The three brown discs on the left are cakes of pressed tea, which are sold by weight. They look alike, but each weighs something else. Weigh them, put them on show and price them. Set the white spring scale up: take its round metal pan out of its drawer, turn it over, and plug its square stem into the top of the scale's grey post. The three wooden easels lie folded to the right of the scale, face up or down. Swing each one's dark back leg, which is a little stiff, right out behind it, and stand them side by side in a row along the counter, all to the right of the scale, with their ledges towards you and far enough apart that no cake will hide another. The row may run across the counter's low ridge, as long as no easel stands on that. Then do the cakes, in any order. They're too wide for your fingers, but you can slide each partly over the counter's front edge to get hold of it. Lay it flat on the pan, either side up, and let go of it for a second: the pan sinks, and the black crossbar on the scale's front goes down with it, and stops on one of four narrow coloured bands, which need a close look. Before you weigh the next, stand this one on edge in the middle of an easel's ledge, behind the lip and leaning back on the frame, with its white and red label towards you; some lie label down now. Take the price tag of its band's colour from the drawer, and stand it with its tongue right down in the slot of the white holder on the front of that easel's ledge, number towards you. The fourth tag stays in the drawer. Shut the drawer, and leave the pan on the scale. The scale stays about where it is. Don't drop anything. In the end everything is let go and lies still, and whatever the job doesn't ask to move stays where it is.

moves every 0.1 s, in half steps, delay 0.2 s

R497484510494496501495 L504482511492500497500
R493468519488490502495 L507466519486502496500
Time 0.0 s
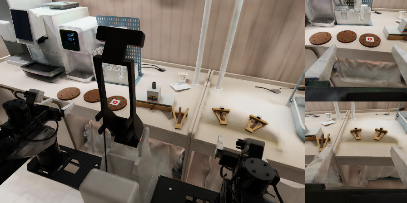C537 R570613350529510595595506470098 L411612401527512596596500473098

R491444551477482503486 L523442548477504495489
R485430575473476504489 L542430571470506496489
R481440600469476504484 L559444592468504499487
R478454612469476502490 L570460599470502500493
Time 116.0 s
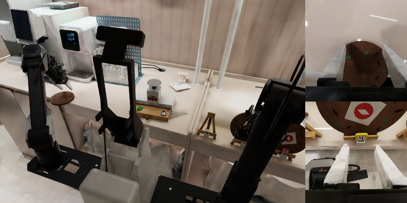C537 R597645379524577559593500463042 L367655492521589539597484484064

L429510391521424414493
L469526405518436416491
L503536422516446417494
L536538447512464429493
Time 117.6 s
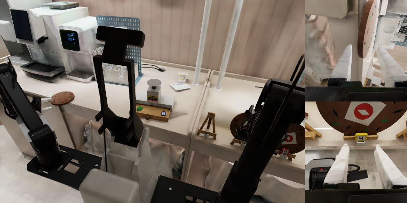C537 R597645379524577559593500463042 L358661462542535584516406531045

L518512529
L525518538
L523520536
L513512522502500500474
L507506509502500500474
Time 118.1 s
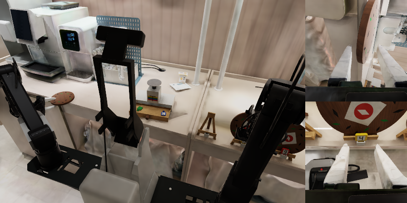C537 R597645379524577559593500463042 L361662467543534584515406531045

L500502502500500502484
hold
hold
hold
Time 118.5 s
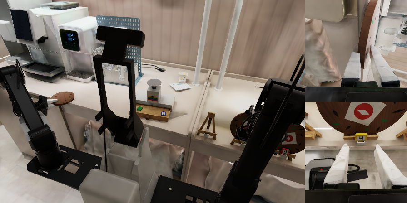C537 R597645379524577559593500463042 L362663469543534584516406530020

hold
L500488502500500500494
L500474502500500500494
L501460504500500500489
L501454506502500500490
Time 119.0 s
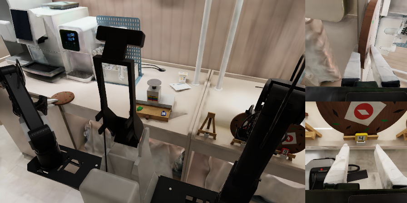C537 R597645379524577559593500463042 L362663469543534584516406530019

L503458508502500500484
L505466507500500500487
L506456503500500500489
L506444501500500500490
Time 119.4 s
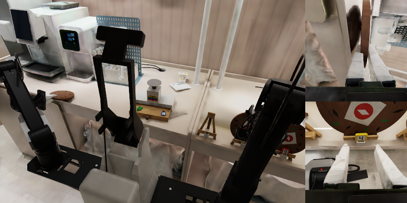C537 R597645379524577559593500463042 L362654471543533584516406529012

L555426500504516499490
L603418499509530495490
L642424496509540493490
L649434493507540493490
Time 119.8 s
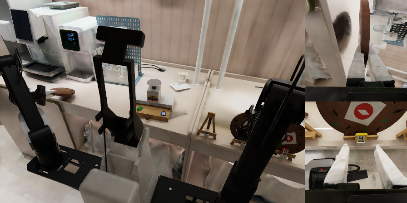C537 R597645379524577559593500463042 L368645470547534582516406530011

L651438492507540491490
L653438492507542491490
L653440492509542493490
L653442492509542491490
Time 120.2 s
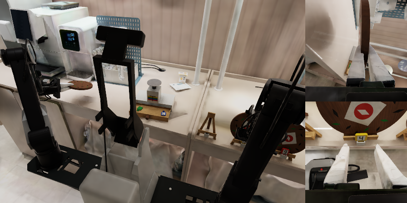C537 R597645379524577559593500463042 L396634469568528568516404523011

L653446490511542492490
L655452488511544492490
L657454489511544492490
L657454490511544492490
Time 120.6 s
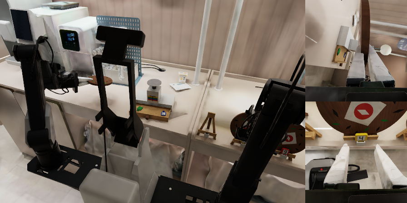C537 R597645379524577559593500463042 L425626467585522549515403517011

L657462489509544491490
L657468490510544489490
L657472489510544489490
L657474489510544489490
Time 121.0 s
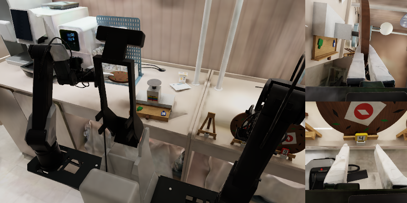C537 R597645379524577559593500463042 L454619466596515524513401509011

L653478488510542489490
L649480487510542489490
L598506490507528493490
L551528493505516497490
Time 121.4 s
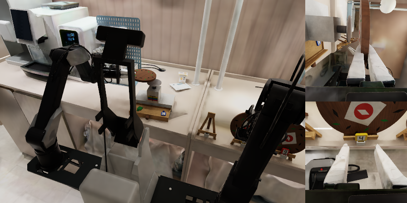C537 R597645379524577559593500463042 L483615464600508498508400502011

L514524500502506498490
L504506503
L500490500505502497490
L500486500507502497490
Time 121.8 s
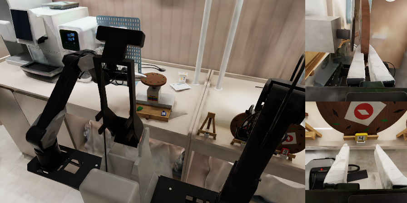C537 R597645379524577559593500463042 L493620463599507488507400502011

L500488500
L500490500
L498492500
L498492500
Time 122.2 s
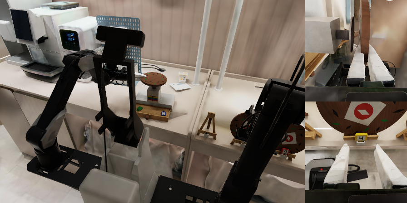C537 R597645379524577559593500463042 L493620463599506488506400500011

L500494500
hold
hold
hold
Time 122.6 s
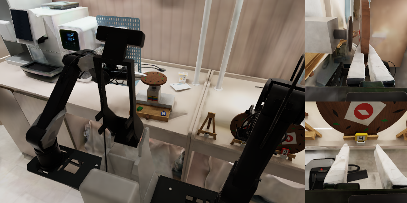C537 R597645379524577559593500463042 L493619463599506487506400499011

hold
L500516500
L498532500
R480496515499496490500 L498546500
R459492530499494480500 L496552499
R415484558502482462500 L496536499496500501540
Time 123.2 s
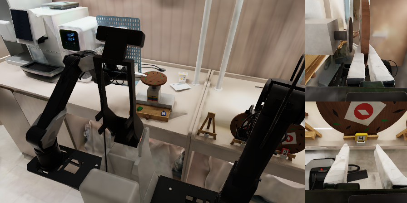C537 R597645380525577558593498463042 L494620463599505487505400497011

R386480574499476449500 L498518500498500500540
R362480587498470443500 L498510502498498502540
R357478592499470439500 L498512500496498501522
R354476600501468439500 L469512504494498501509
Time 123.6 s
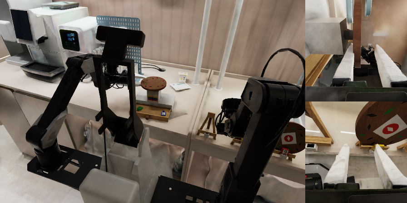C537 R584642390542569559591471470042 L493624463599505487504400496044

R356476598500470441500 L440508507
R361480593498472441500 L425506513
R361478593498474443500 L427500514
R363478591500476443500 L456500508
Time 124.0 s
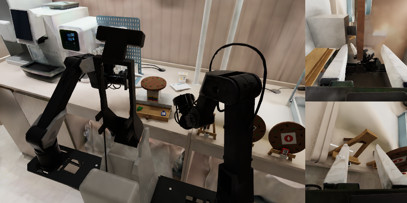C537 R559637408556548568574435485042 L487625463599505486504400498060

R363478591502476444500 L481502505
R368480588504478446500 L496504499
R374480585505480450500 L500506498
R386480576504482456500 L500506498
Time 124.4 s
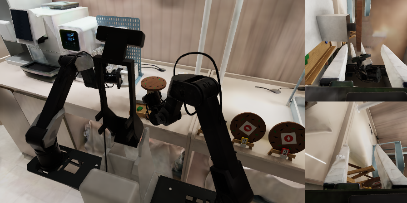C537 R534632425560525576540408498042 L479625465599505488504400497060

R393482571506482460500 L500506498
R417486555506486471500 L500506498
R438490539507490483500 L500504498
R467494519503496492500
